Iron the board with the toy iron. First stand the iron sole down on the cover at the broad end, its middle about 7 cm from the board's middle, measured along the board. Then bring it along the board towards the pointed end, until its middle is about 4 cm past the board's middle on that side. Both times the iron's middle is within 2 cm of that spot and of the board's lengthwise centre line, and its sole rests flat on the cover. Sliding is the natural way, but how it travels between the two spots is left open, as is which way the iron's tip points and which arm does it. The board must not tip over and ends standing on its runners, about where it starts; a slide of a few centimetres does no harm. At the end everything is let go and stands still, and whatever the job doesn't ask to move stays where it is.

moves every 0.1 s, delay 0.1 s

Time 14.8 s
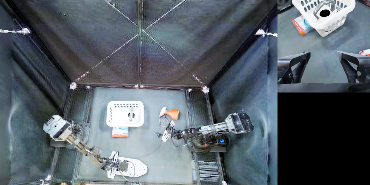C564 R529779315434567533444485418063 L473791256540592496514498599010

L538484492
L536488491
L533490491
L528490492
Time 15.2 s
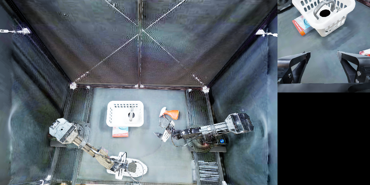C564 R529779315434567533444485418063 L484790255540592496514498599010

L521490493
L517492493498501498491
L516494494498501497491
L515494494498501497491
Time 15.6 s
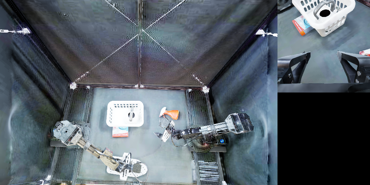C564 R529779315434567533444485418063 L488791254539592496514498599010

L515494493498501497491
L514492493498500497491
L514492494
L514492494
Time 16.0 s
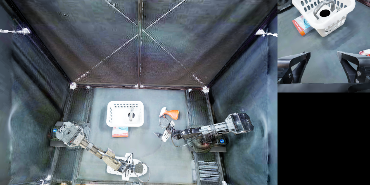C564 R529779315434567533444485418063 L491792254540592496514498599010

L511491495
L509490495
L507489494498501498491
L506489494498501498491
